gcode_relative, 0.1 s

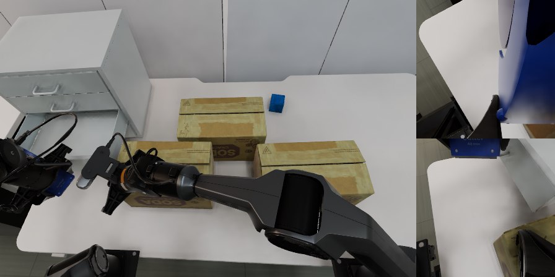R 199 292 168, 22 65 -73, 95 -32 1, 0. L 185 418 205, 21 19 -96, 88 -45 11, 58. Camera -11 9 705, 53 8 -84, 3 -100 -8

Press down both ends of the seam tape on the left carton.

T1 G91 G1 X1.0 Y0.9 Z7.5 A0.9 B-0.8 C0.2 S0.0
T2 G91 G1 X0.0 Y0.0 Z0.0 A0.0 B0.0 C0.0 S16.5
